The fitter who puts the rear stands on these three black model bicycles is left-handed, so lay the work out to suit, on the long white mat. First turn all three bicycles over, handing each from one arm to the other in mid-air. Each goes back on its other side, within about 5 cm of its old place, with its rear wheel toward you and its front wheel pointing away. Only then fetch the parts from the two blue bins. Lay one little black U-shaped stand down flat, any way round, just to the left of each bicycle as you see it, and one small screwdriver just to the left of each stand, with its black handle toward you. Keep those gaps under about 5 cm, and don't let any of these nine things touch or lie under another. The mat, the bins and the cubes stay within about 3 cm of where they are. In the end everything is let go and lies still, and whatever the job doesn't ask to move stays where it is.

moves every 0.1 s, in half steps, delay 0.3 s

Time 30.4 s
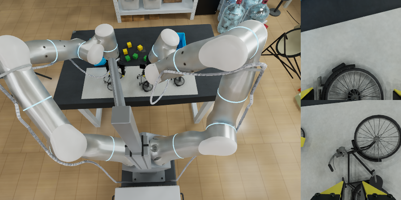C563 R485730411459590513591540513015e561590337 L435748426500600501598500478084e368613351

R499496503
hold
hold
hold
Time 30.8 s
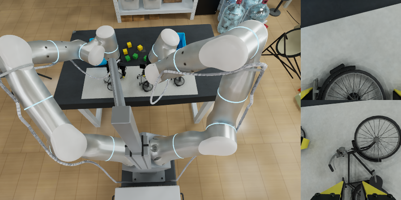C563 R485729411459590513591540513015e561590337 L435750426500600500598500478084e368614353

L500502500500502500460
L500500500500502500460
L500500500500500500460
L500500500500500500460
L500500500500500500460
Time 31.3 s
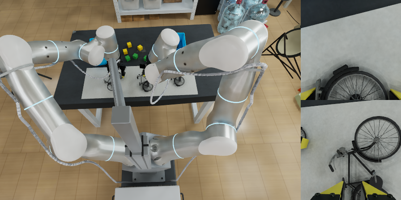C563 R485729411459590513591540514015e561590337 L435750426500600500598500478076e368614353

R497492505504496505500 L500480500
R496484512508490510500 L500458500
R494474519515478518500 L506414506494492494490
R493464528522468526500 L510380511489484487490
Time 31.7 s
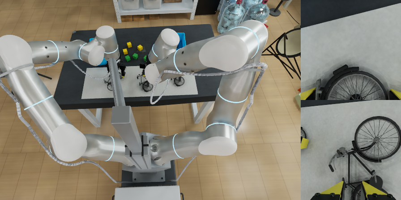C563 R485729411458590513590540514015e562590338 L435750425500600500598500478076e368613352

R492456532524466532500 L517382530482468477490
R491452535524464534500 L520400535473454469490
R487448538525462536500 L512432536466448467490
R486444541524464538500 L507450533466448467490
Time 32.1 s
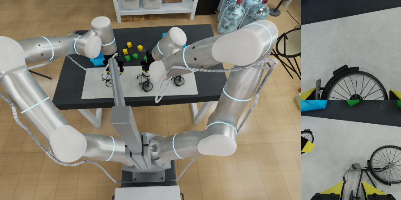C563 R483722417444581516579547538015e575593343 L435735424506599491599493487076e366610347

R489440544524464538500 L509458533464450468490
R488438546524464540500 L511460528464450468490
R488434551524464540500 L512458530463450466490
R488434553524466540500 L512458523463450466490
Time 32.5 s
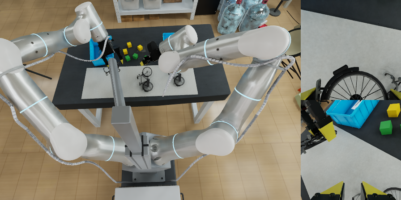C563 R480712423423563510551551569015e600607355 L439722429535590473592473528076e361614348

R488434553524466540500 L510460522461450467490
R488434553524464540500 L512460517461452467490
R487434555524464540500 L514460516463452466490
R486434559524464538500 L517458513463452464490
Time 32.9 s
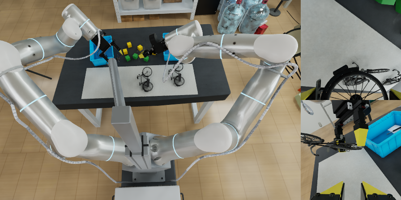C563 R477701431409542495514541590015e619626363 L442713435565570470566467567076e355619349

R481438555524464538500 L518458509461452465490
R472438554525466538500 L519458506461452465490
R458450539519472532500 L522458501464458468490
R444460523515478527500 L525460498467462471490
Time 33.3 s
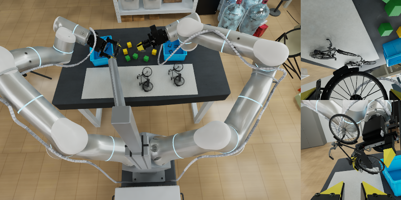C563 R475690437407522472477522595015e624645371 L444705441588544484529478593076e348621346

R449478505508486516500 L522466497478474478490
R455488492503494508500 L521472489487486486490
R476494491 L515480495496494493490
R489496493 L511486494
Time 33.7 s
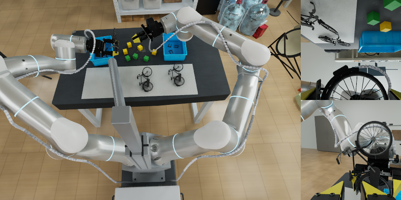C563 R468682443410510457457502590015e616658380 L445699444597523506494499600076e344620340

R496498495 L508488499
R496498495 L504490501
R496498495 L504490501
R497500497 L504490501
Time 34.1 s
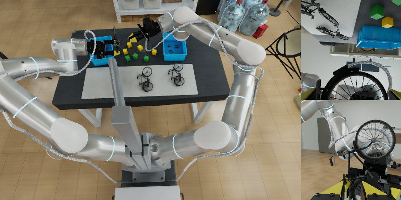C563 R464681442411508456455500589015e613659382 L447697443598519509490504599076e344619339

L504492501
L504494501
L502496499
hold
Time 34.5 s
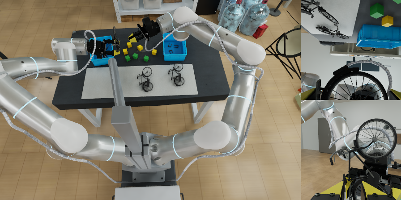C563 R463681442411508455455500589015e613660382 L447697443598519509490504599076e344619338

hold
hold
hold
R487500494
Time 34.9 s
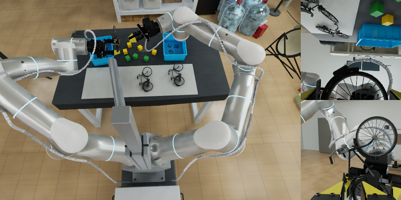C563 R463681442411508455455500589015e613660382 L447696443598519509490503599076e344619338

R477500487
R452500470499502498500
R435502458
R433506451501498497500
R437508458
R454510469
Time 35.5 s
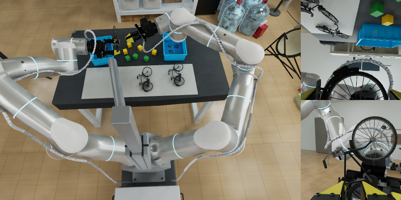C563 R458680440410508458458500591015e611659383 L447696443598519509490503599076e344619338

R464508476
R476508485
R482506491
R490504495
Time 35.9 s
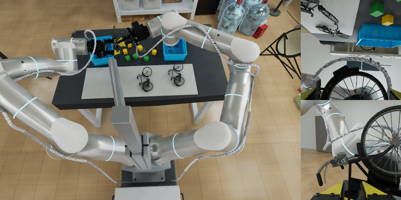C563 R447681433410509457457499590015e606657384 L447696443598519509490503599076e344619338

R497504497
R500504500498500501484
R500504500498500501484
R501504502497502499495
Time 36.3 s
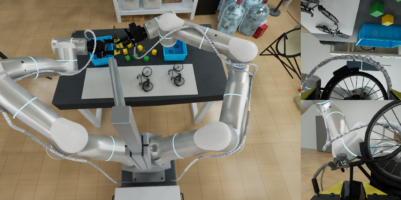C563 R444681432410509457456499590015e604657385 L447696443598519509490503599076e344619338

hold
hold
hold
hold
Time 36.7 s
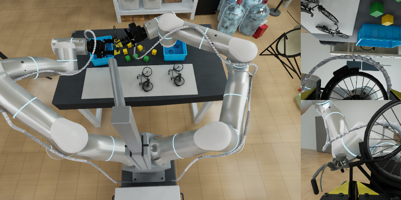C563 R444681432410509457457500590003e604657385 L447696443598519509490503599076e344619338

hold
L500500500498500501514
L500500500500500500509
L500500500500500500507
hold
